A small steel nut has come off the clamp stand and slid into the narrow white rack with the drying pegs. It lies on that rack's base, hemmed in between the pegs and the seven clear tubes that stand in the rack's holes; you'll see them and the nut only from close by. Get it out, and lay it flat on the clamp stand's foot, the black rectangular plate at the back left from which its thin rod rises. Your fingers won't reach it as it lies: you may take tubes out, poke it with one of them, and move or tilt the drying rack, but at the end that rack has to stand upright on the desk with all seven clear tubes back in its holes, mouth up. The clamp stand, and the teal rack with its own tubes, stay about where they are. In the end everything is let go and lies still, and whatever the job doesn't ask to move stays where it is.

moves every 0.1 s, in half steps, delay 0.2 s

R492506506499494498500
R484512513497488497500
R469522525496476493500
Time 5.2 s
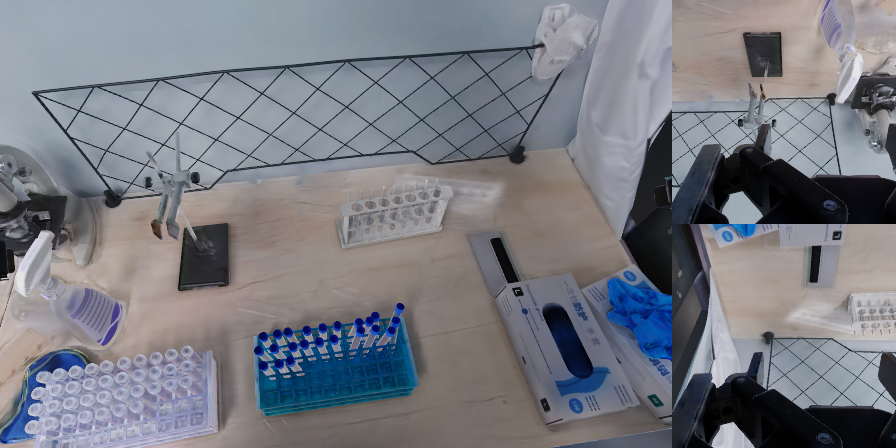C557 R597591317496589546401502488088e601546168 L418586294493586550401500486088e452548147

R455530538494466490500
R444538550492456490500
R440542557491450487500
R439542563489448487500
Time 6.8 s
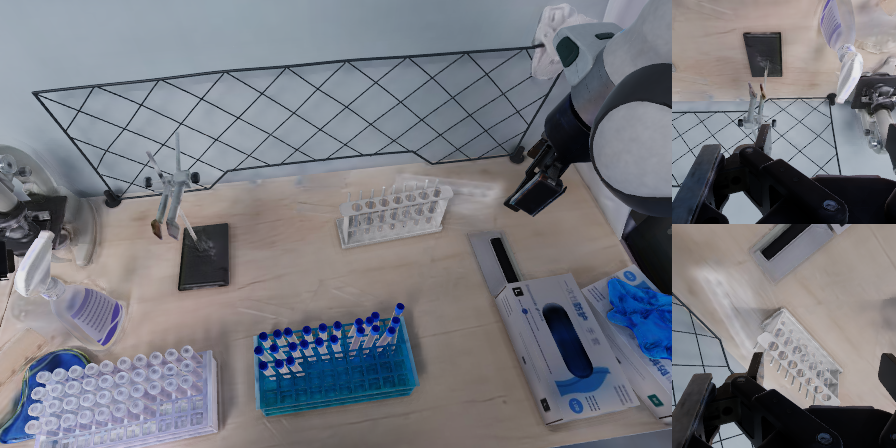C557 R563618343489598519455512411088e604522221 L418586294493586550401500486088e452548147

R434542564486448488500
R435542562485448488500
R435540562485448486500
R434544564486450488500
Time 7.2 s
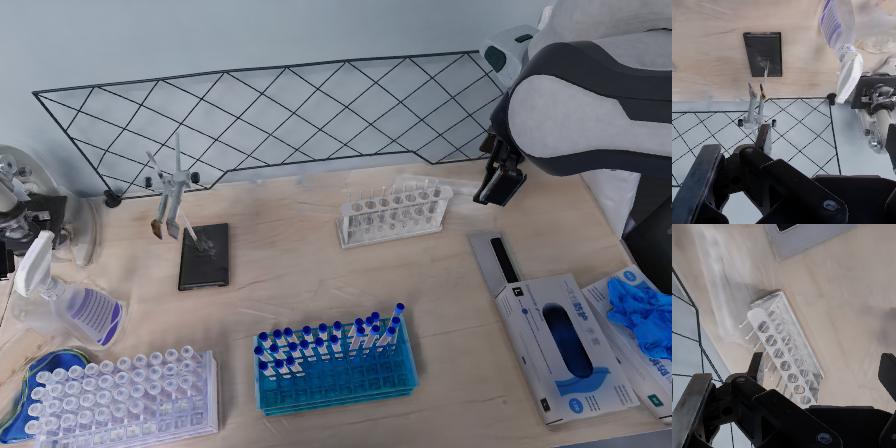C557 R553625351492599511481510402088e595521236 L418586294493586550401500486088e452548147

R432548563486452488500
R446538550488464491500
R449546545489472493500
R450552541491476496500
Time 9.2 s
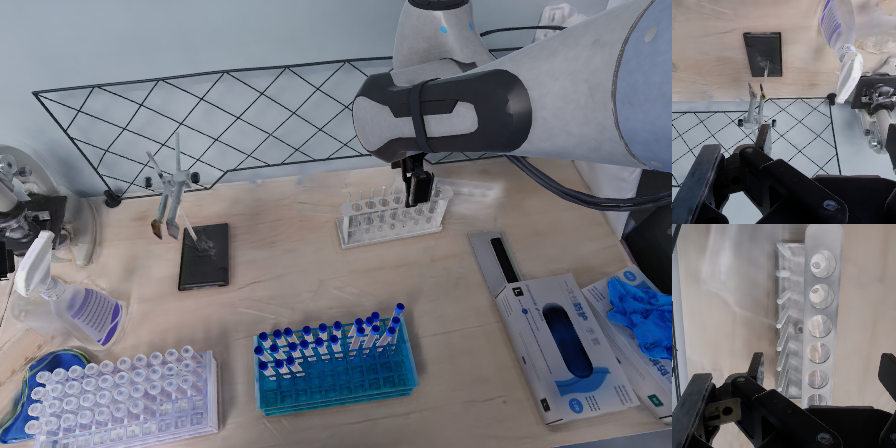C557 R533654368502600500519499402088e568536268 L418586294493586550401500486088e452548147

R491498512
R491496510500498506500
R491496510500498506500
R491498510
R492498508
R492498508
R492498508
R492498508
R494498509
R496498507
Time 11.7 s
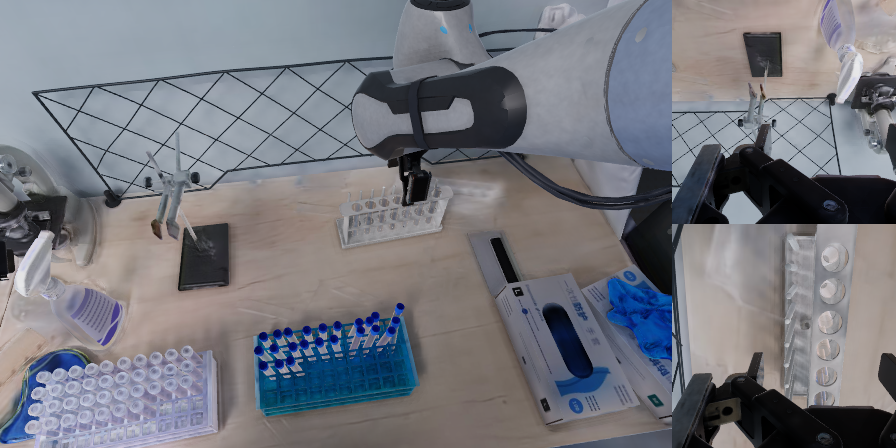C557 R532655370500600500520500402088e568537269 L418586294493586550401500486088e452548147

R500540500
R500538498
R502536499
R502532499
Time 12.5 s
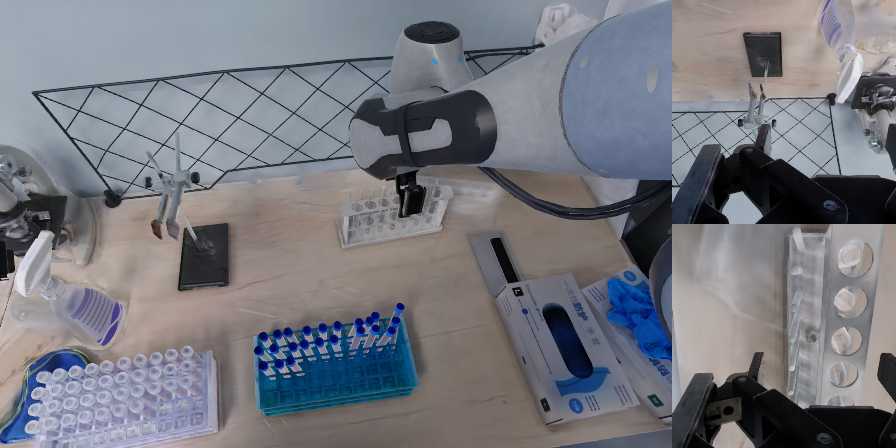C557 R532666371500600500520500402070e566541273 L418586294493586550401500486088e452548147

R501498496500500500460
R501498496500500500460
R501498496500500500460
R501498496
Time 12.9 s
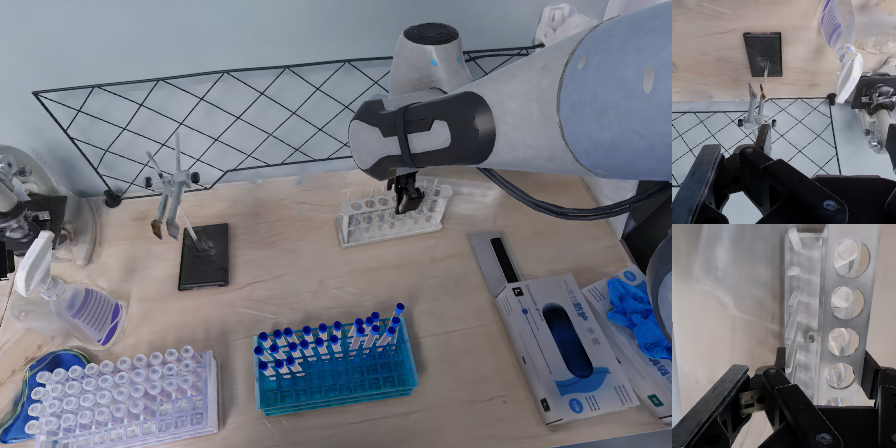C557 R532666371500600500520500402056e566540273 L418586294493586550401500486088e452548147

R501498496
R501498496
R501498496
R501492494
R502486490
R506482475
R511480457504500501490
R519480435510500502490
R524478415516500504490
R527482400524500504490
R529484394528500503490
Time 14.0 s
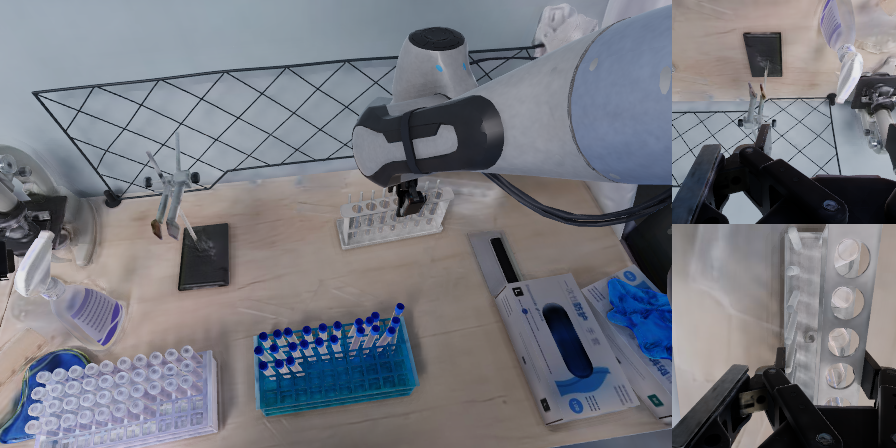C557 R532665367498600504520504402056e568537269 L418586294493586550401500486088e452548147

R527486408522502502490
R526490414526502502490
R525492426530504503490
R521492441526504502490
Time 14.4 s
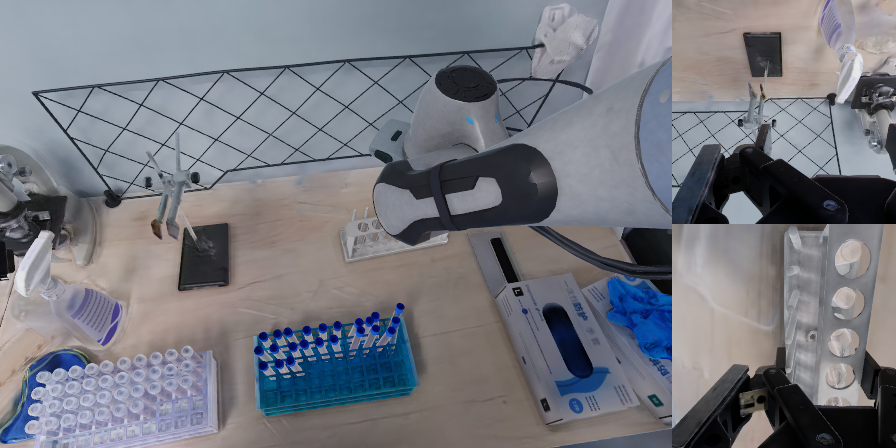C557 R535664357495598517521518404056e573531261 L418586294493586550401500486088e452548147

R517496440526502504490
R516498444526502504490
R513498450523502506490
R511500449521502507490
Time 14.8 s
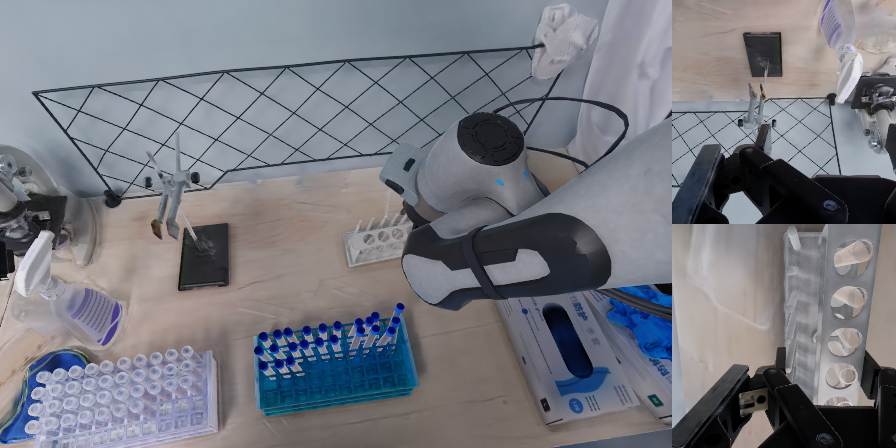C557 R536663353494594534520534408056e575528255 L418586294493586550401500486088e452548147

R508500452519502507490
R505504456517504506490
R498500467515502506490
R493500480510502502490
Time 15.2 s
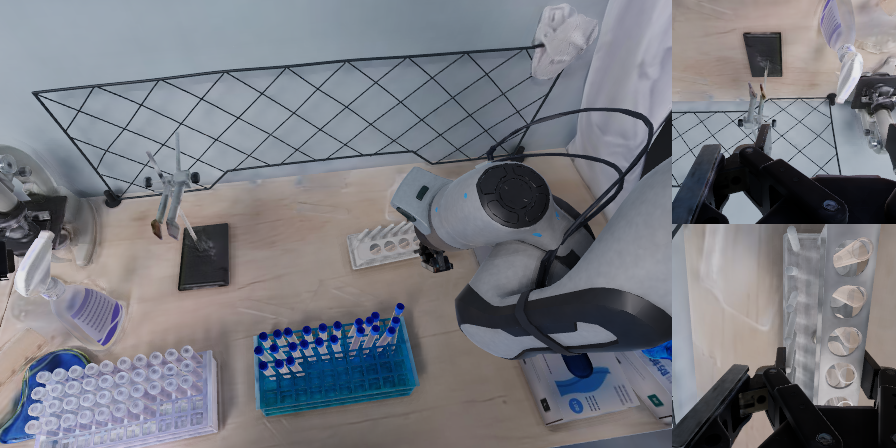C557 R539663348491589544518545413055e573527252 L418586294493586550401500486088e452548147

R494502484512500501490
R497500487514500503490
R501502488512502503490
R502502490508502502490e448516479
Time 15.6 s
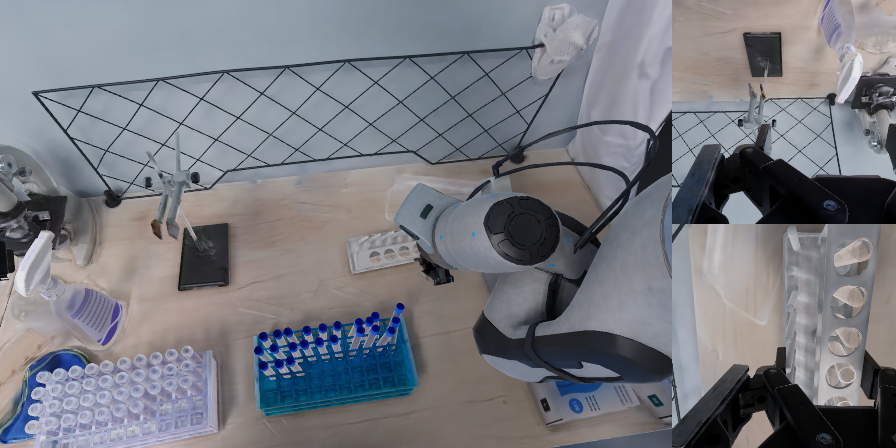C557 R538663346489586549518551416055e565529248 L418586294493586550401500486088e452548147

R501500494
R501500494
R501500494
R502500492
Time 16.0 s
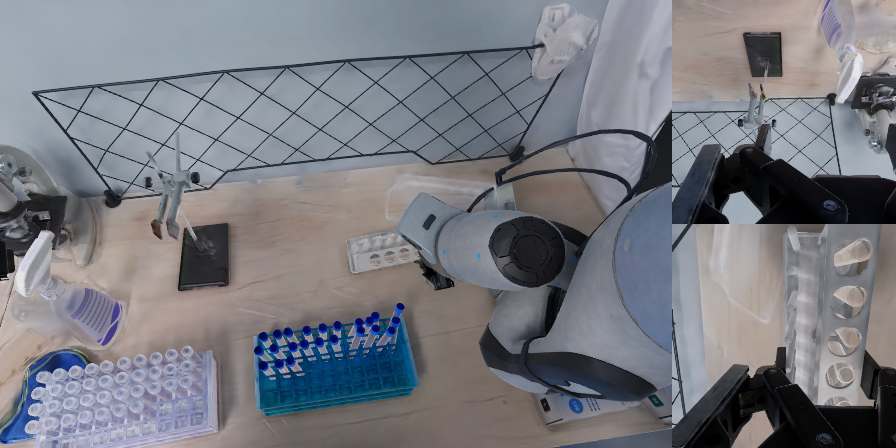C557 R538663346489584553518554418055e559531246 L418586294493586550401500486088e452548147

R502500492
R502500492
R502500492
R502500492
R500500494
R500500494
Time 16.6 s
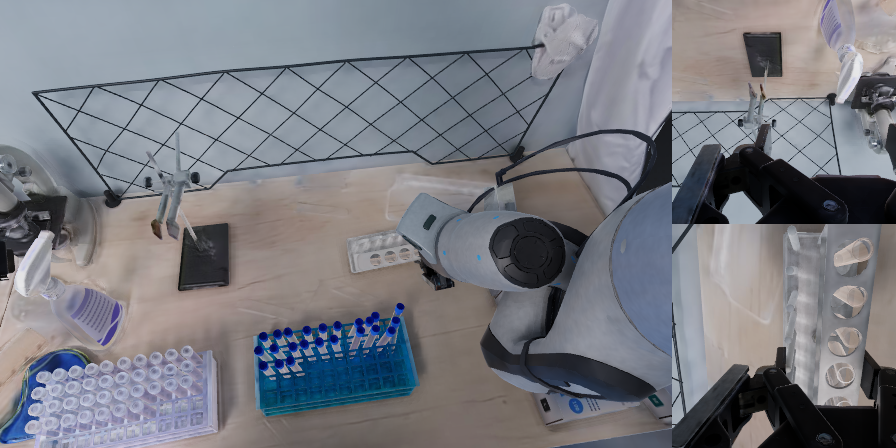C557 R538663345489584553518554417055e558531246 L418586294493586550401500486088e452548147

R499500496
R499500496
hold
hold
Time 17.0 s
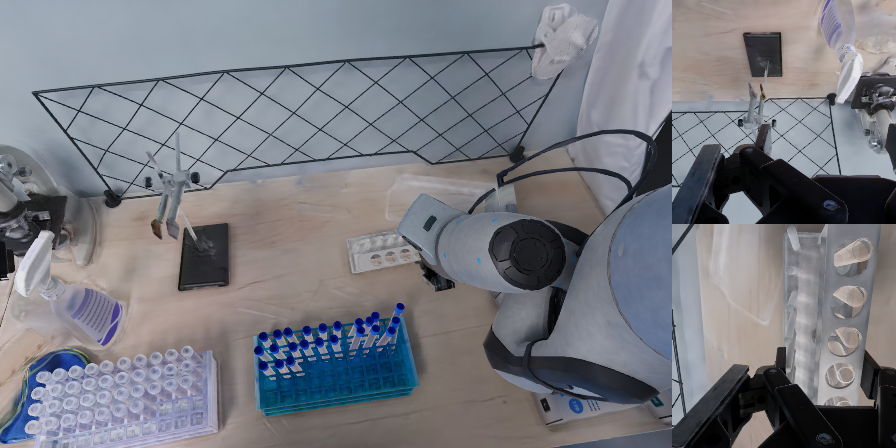C557 R538663345490584553517554417055e558531245 L418586294493586550401500486088e452548147

hold
hold
hold
hold
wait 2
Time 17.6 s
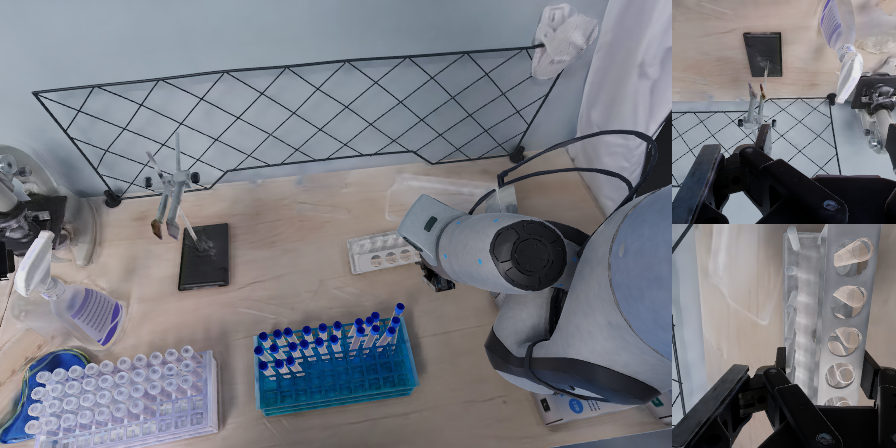C557 R538663345489584553517554417055e558531244 L418586294493586550401500486088e452548147

hold
R498476501501502494490
R498452501503502488490
R495452503505502481490
R490462498506500477490
R488476497504500474490
R495480503507500471490
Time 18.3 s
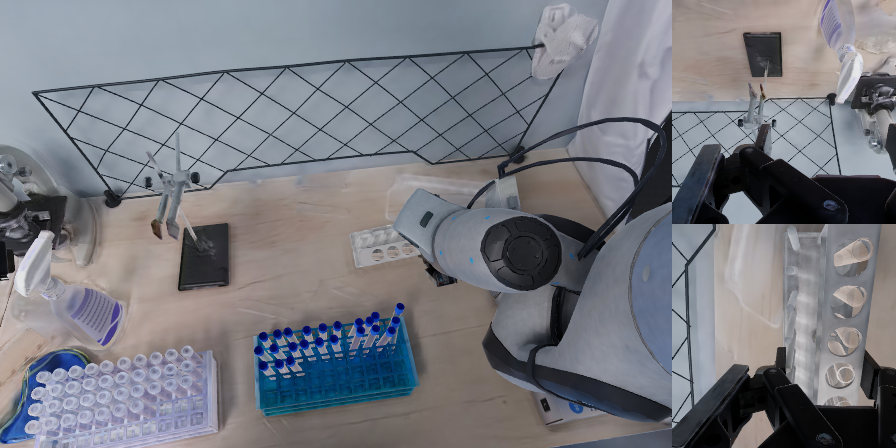C557 R538657345496583556522555419055e558529237 L418586294493586550401500486088e452548147

R501480513510502468490
R501476521515502467490
R500474523514502469490
R500474525513504472490
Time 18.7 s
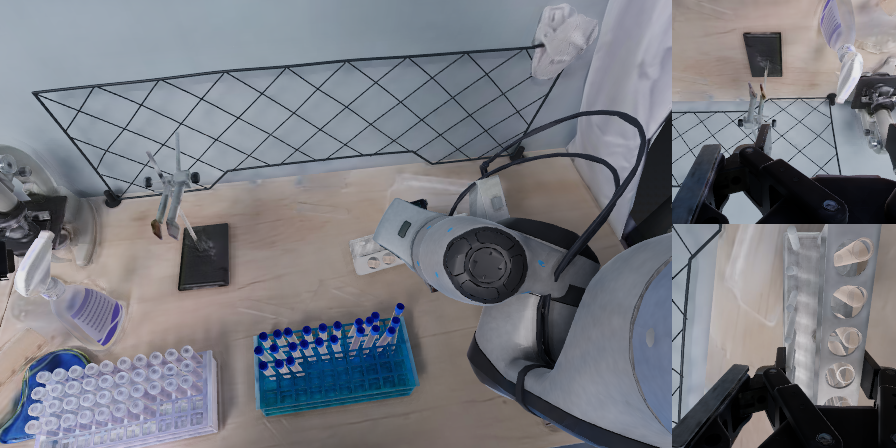C557 R537656343505582557530553421055e555530230 L418586294493586550401500486088e452548147

R502478523511504480490
R503482521507504487490
R504486517504504493490
R504488516503504495490
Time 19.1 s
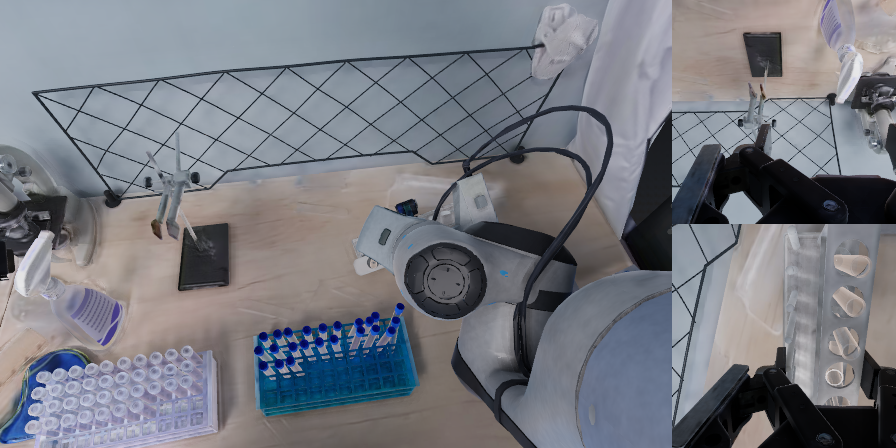C557 R537655344513578561536554424055e551533225 L418586294493586550401500486088e452548147

R500490515501504496490
R500490515501504496490
R500490515501504496490
R500490515
R500490515
R499492512
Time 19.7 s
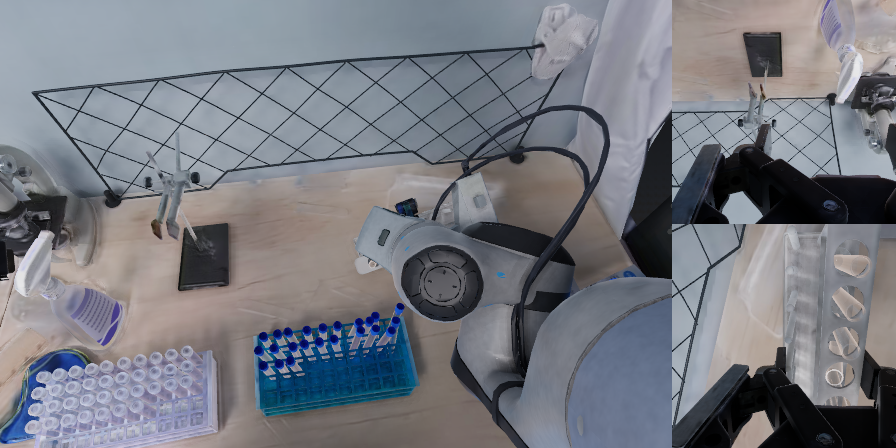C557 R537654344514578561536554424055e550533224 L418586294493586550401500486088e452548147

R498496508
hold
hold
R499504498
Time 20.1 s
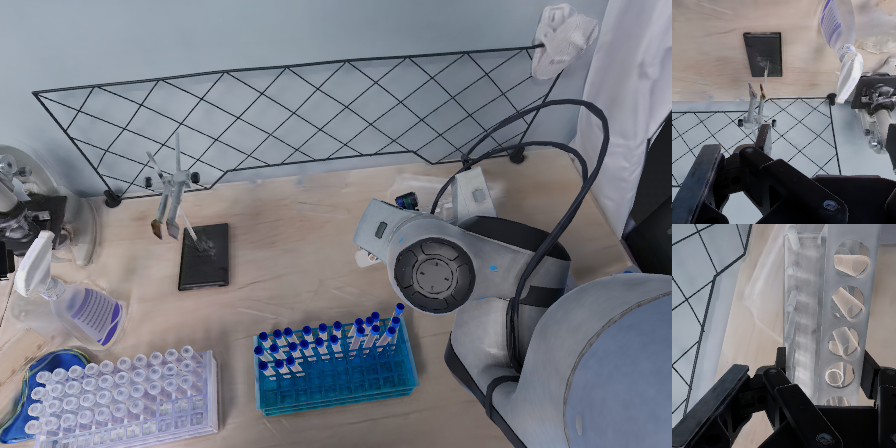C557 R537653346516577562534555423055e550533224 L418586294493586550401500486088e452548147

R499504498
hold
hold
hold
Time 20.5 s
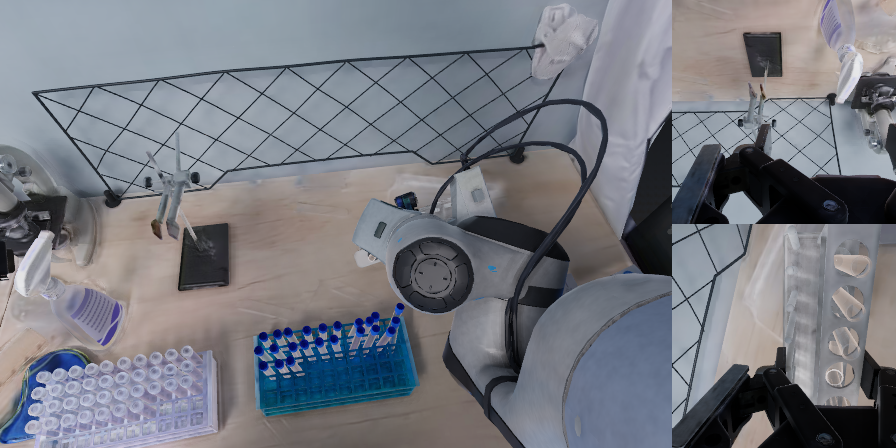C557 R537653346516577562534554423055e550533224 L418586294493586550401500486088e452548147

R500502498499498504490
R502502499498500510490
R504506499496500517490
R506508500494498525490
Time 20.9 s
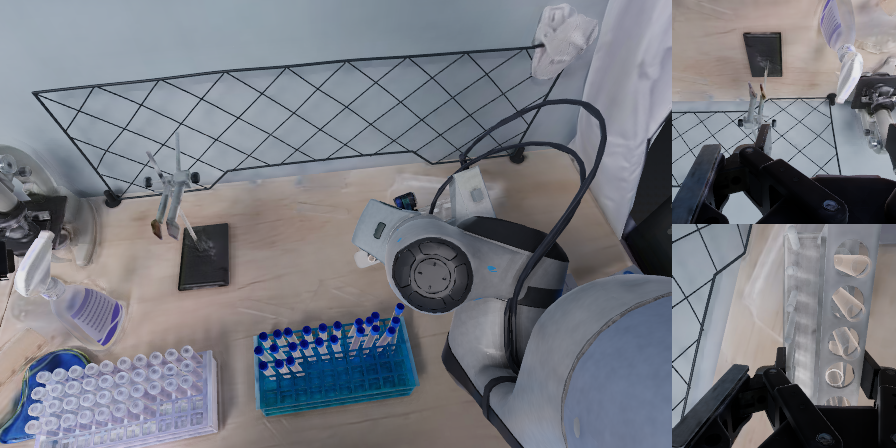C557 R537653346516577562535554423055e550533225 L418586294493586550401500486088e452548147

R509514498492498531490
R510518494491498537490
R508524492488498540490
R503530488487498544490
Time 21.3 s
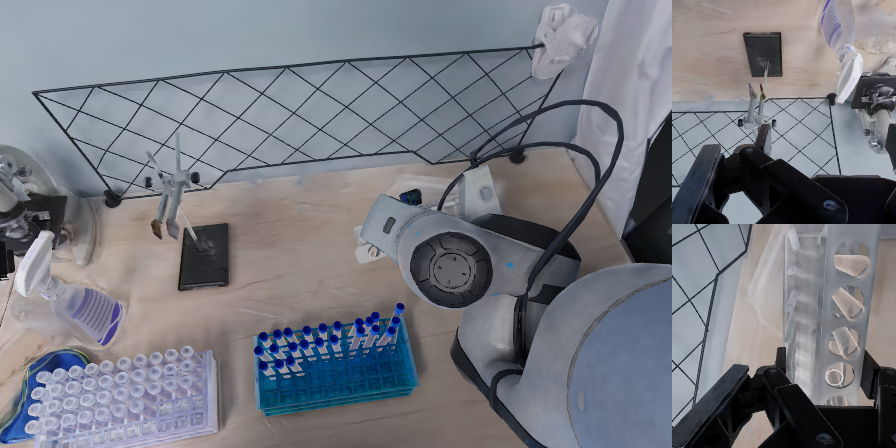C557 R538653347509578562530557424055e550533228 L418586294493586550401500486088e452548147

R501526488484496546490
R499520487486496546490
R497500487486496548490
R494484484488494548490
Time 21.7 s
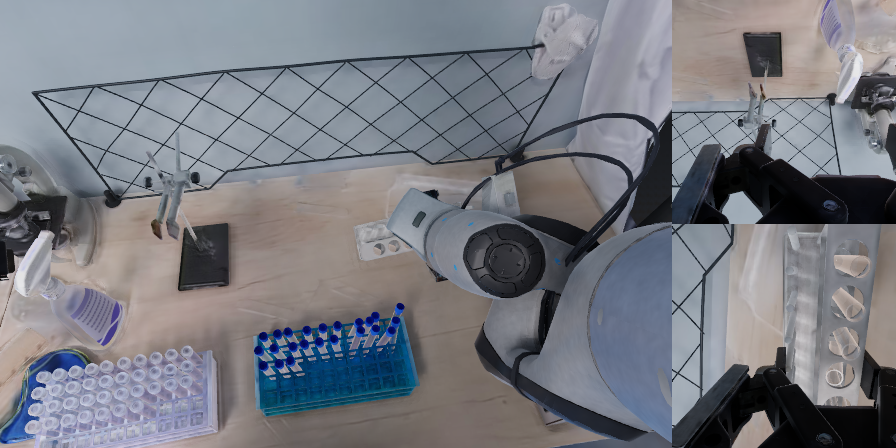C557 R541657348497581559519558421055e554532237 L418586294493586550401500486088e452548147

R490476481488494548490
R489472479487492550490
R489472477488494548490
R490468481490496547490
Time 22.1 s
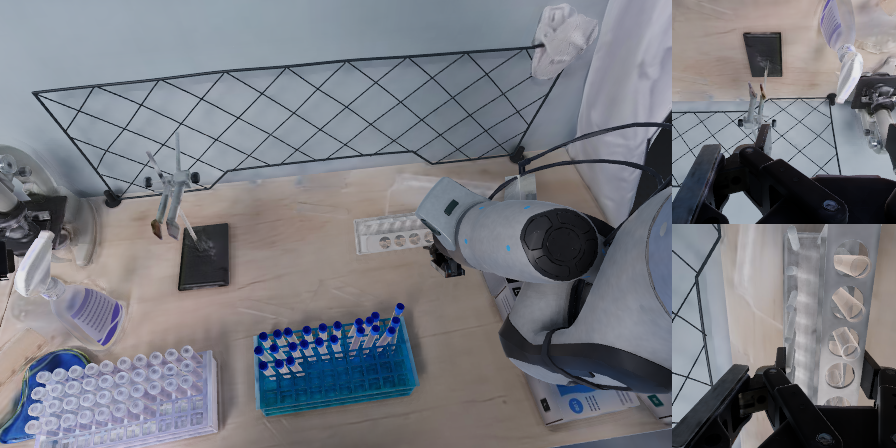C557 R542657349482582555509557418055e564529247 L418586294493586550401500486088e452548147

R489466487493498544490
R486474488492500539490e561500538
R485484484492500533490e569500536
R486490482490498531490
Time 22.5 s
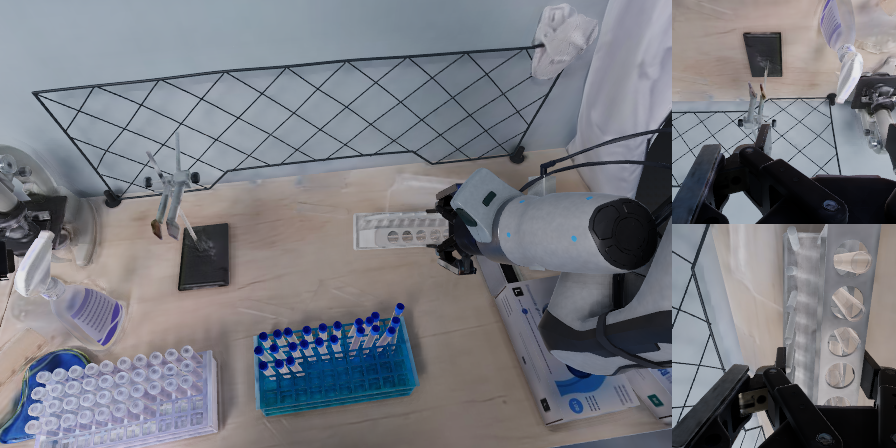C557 R543654349466578553500556417055e575528256 L418586294493586550401500486088e452548147

R488482483494498525490
R494474484498498518490
R495476480499496512490
R490480475500496508490
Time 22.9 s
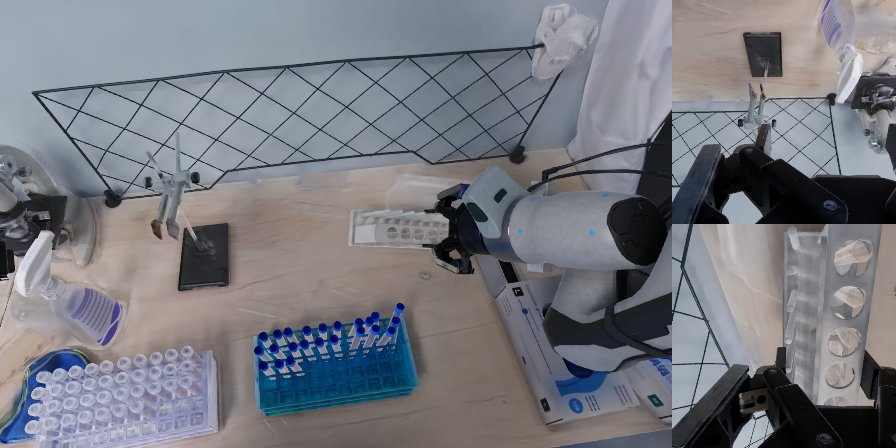C557 R543656350460577550493552415055e581529261 L418586294493586550401500486088e452548147

R486482474500494508490
R486486472498496508490
R492486475499496506490
R496486476499498506490
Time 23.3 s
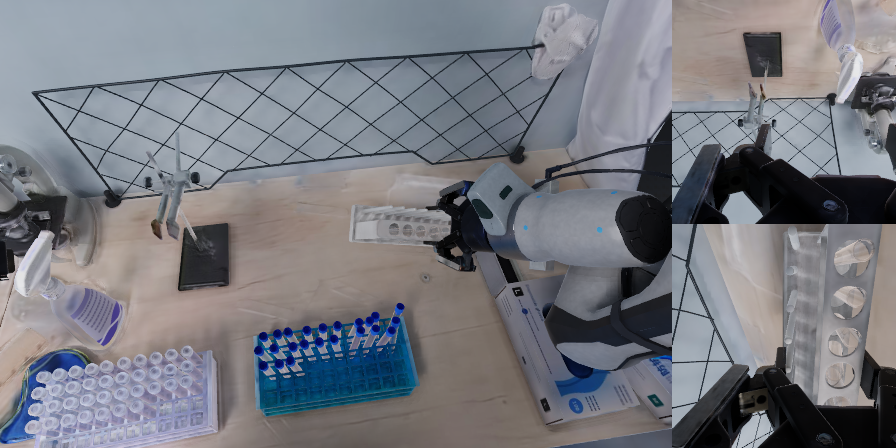C557 R542655349458576550494553415055e583529261 L418586294493586550401500486088e452548147

R496486476499498506490
R496486476499498506490
R496486476499498506490
R496486476499498506490
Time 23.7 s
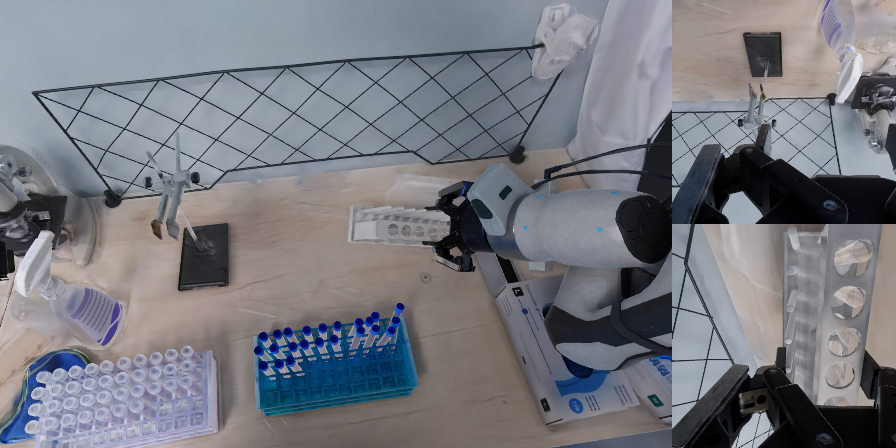C557 R542655350458576550493553415055e584529261 L418586294493586550401500486088e452548147

R496486476499498506490
R496488476
R498490477
R499494481
R497498487
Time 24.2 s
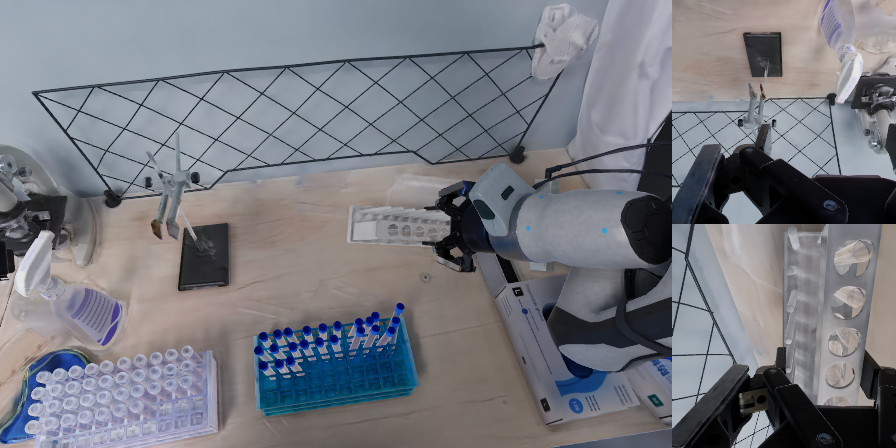C557 R541653348457575550494553415055e585528261 L418586294493586550401500486088e452548147

R497500489
R498502491
R498502491
R498502491
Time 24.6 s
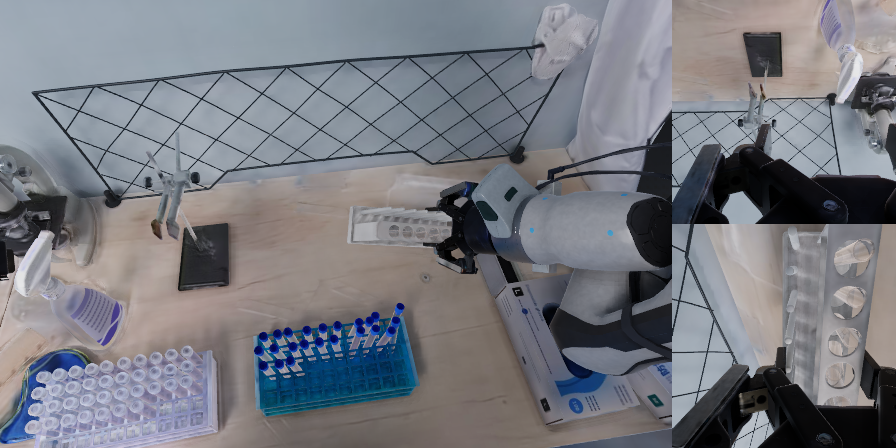C557 R541653348457575550494553415055e585528260 L418586294493586550401500486088e452548147

R498502491
R498502491
R498502491
R498500493
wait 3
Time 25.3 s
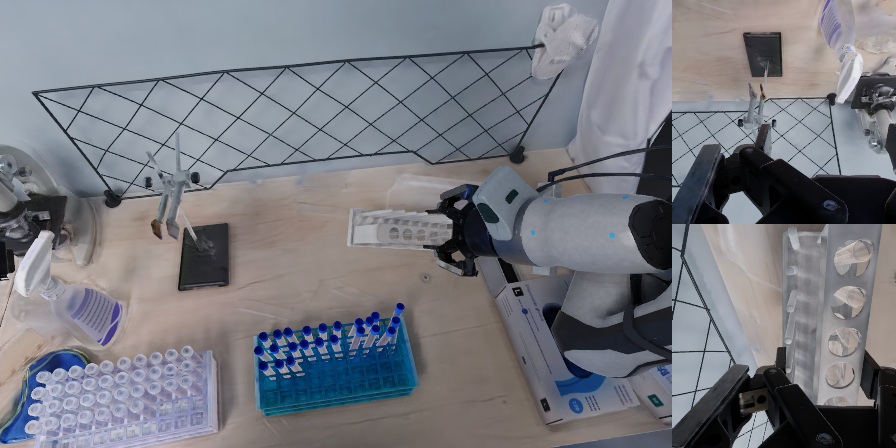C557 R541653347456575549494552415055e586528260 L418586294493586550401500486088e452548147

hold
R496492507497498497490
R495486513494496492490
R497480528491496487490
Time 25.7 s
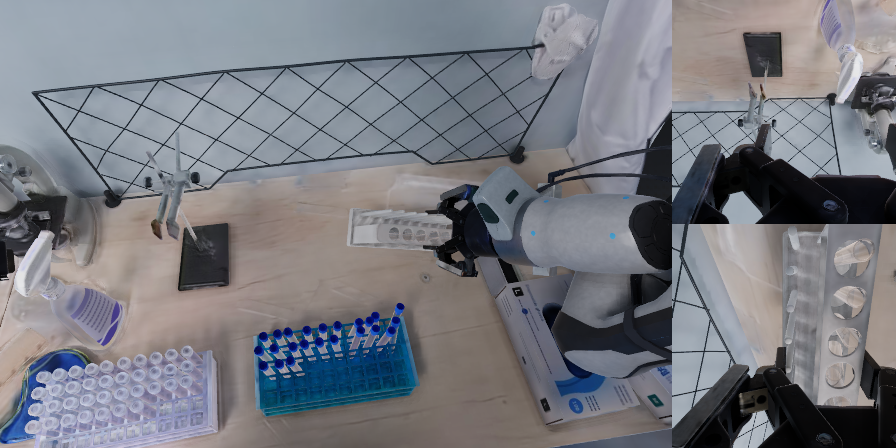C557 R541653346455575548494551414055e586528259 L418586294493586550401500486088e452548147

R498476547490498481490
R495478561489498479490
R491482570489496477490
R483494576486494474490
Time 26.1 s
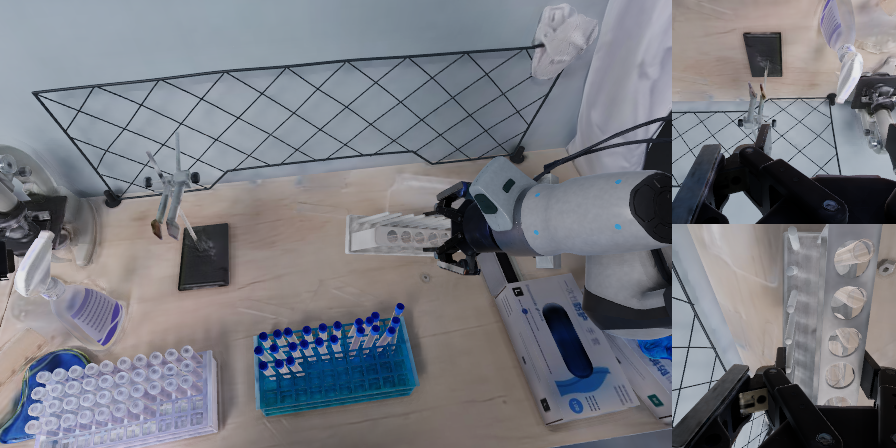C557 R541650345458581541499545410055e587527258 L418586294493586550401500486088e452548147

R474508580483492471490e405556583
R463524581477490467490e412572610
R455538579477490467490e447582627
R456540567477490476490e482574619
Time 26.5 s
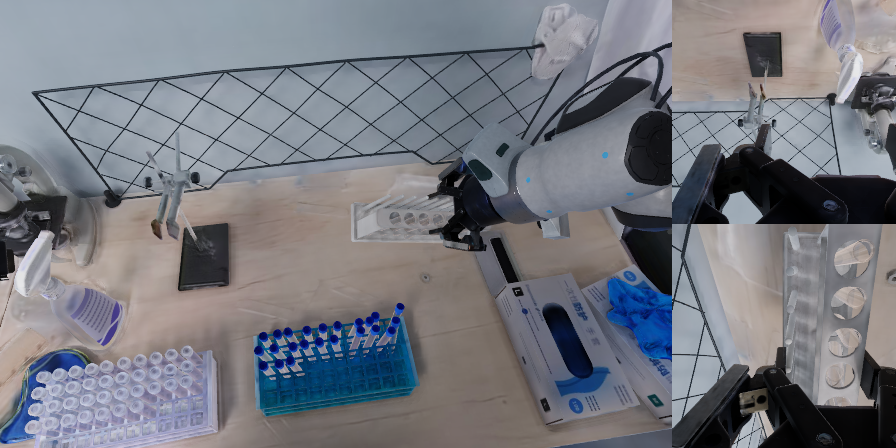C557 R542645350466587535505539408055e584529262 L418586294493586550401500486088e452548147

R457546565488494483490e482570603
R468538554492498492490e490556582
R476532539492500498490
R485530519492496498490
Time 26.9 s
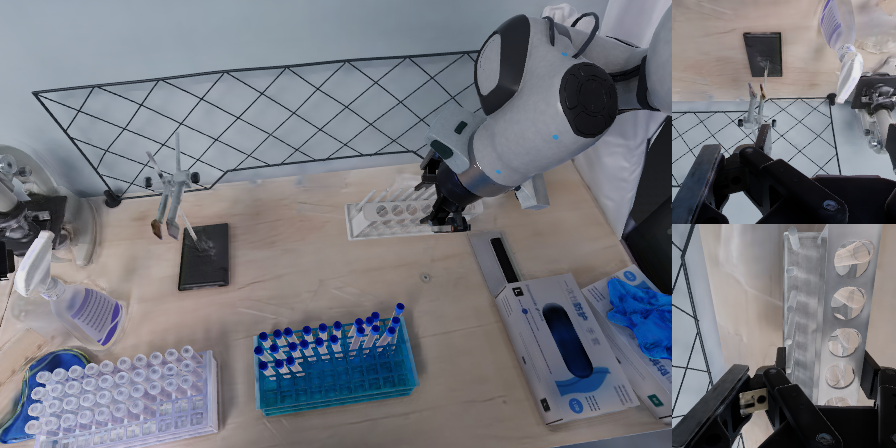C557 R538648358476592531511534407055e580534270 L418586294493586550401500486088e452548147

R488528505492496498490
R487526501492496498490
R484524500494494499490
R484524500494494499490
